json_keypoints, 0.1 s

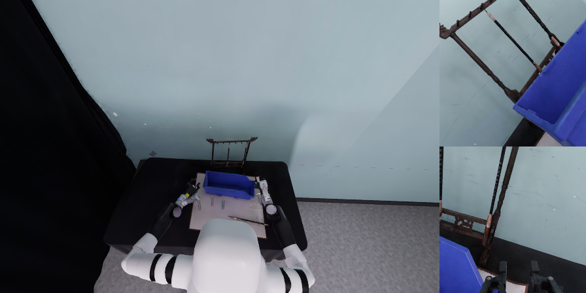R 607 -197 166, 97 23 -12, 25 -94 24, 29. L 557 233 127, 92 -37 -11, -34 -64 -69, 37. Camera -97 33 1262, 66 4 -75, 9 -100 2
{"right": {"points": [491.2, -224.7, 179.7, 601.0, -174.1, 159.7, 613.4, -220.4, 171.5]}, "left": {"points": [446.2, 276.9, 139.4, 547.4, 214.1, 107.1, 566.6, 251.0, 146.5]}}

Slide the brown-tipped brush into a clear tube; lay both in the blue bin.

{"right": {"points": [514.5, -184.0, 231.1, 627.8, -144.4, 213.1, 635.1, -180.0, 217.9]}, "left": {"points": [423.6, 290.9, 141.3, 521.2, 228.9, 98.3, 539.4, 249.0, 148.0]}}
